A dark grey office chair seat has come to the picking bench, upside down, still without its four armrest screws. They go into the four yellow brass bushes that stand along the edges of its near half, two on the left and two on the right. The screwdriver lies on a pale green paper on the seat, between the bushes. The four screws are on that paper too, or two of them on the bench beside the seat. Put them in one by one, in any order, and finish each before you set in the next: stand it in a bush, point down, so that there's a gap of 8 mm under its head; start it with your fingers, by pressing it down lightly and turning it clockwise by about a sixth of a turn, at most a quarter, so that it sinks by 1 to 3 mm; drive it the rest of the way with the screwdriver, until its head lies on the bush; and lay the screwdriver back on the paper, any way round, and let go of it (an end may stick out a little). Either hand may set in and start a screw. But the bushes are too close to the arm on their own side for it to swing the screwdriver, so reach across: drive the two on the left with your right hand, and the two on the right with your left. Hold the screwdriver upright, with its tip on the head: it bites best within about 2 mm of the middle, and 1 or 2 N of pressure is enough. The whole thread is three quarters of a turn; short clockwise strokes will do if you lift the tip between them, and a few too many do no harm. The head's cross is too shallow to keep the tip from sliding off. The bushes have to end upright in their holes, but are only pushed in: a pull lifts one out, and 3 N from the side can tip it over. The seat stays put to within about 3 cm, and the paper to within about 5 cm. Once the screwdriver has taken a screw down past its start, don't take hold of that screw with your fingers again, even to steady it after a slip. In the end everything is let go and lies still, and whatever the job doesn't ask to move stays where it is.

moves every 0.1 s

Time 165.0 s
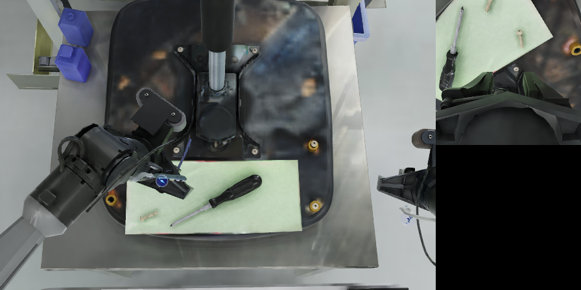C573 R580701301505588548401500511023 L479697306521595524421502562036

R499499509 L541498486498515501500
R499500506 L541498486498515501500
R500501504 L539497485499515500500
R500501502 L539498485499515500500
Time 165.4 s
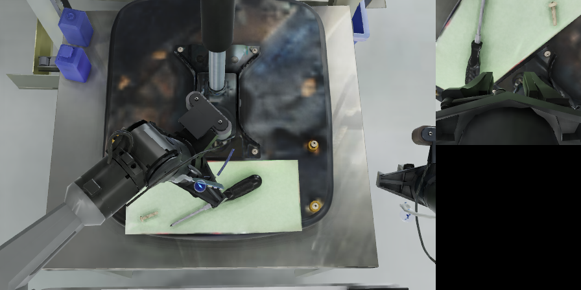C573 R579701302504587549401499511023 L492698304523595519431502572036

L538498484500516501500
L535498485500515501500
L528499486501514501500
L521498488501512501500
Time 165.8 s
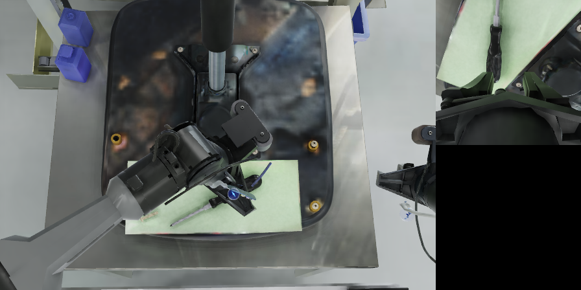C573 R579701303504587549401499511023 L506701302525596515444501583036

L516497489501510501500
L513495490502508501500
L508493491501506500500
L502494492501505500500
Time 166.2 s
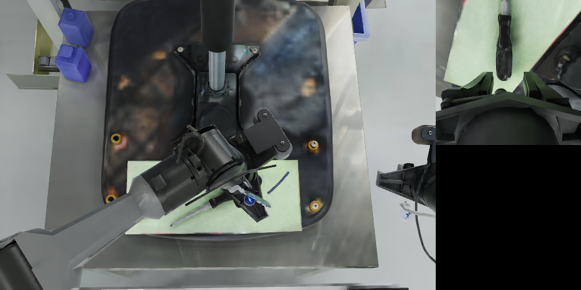C573 R579701303504587549401499511023 L511704301524596513451500587036

L499495494501503500500
L498496494
L499497494501502500500
L499498494502503499500
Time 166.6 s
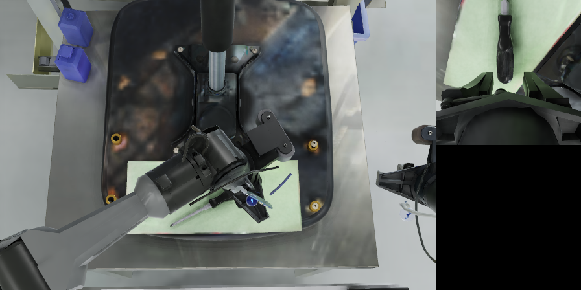C573 R579701303504587549401499511023 L512706301523596512452500588036

L498497494502503499500
L497495495502502499500
L497492495
L497491495
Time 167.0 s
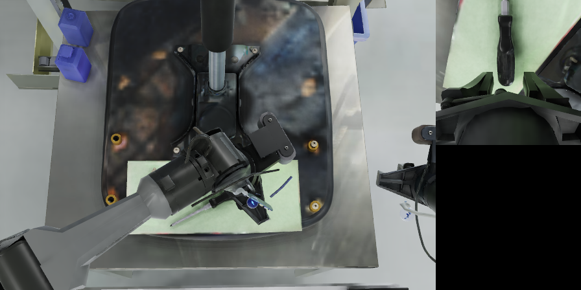C573 R579701303504587549401499511023 L512707301523596513453500588036

L497490495
L496490495
L496490496
L497491497
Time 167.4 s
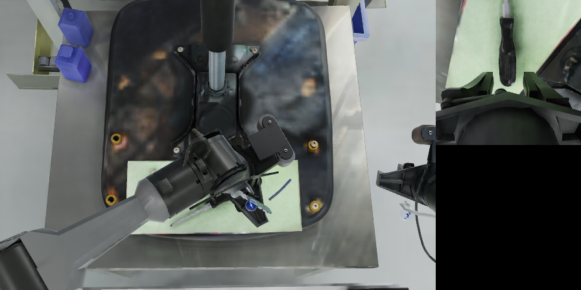C573 R579701303504587549401499511023 L512706300524596513454499589036

L498493499
L499497499
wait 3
L499509499499500502500
L499516499498500503500
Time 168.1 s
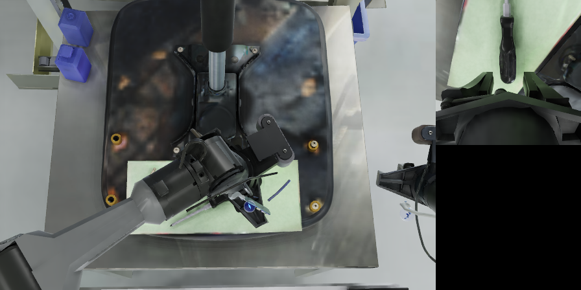C573 R579701303504587549401499511023 L511705299524596514454499589036

L499519500498500503500
L501517501498500503500
L503516502
L503515502
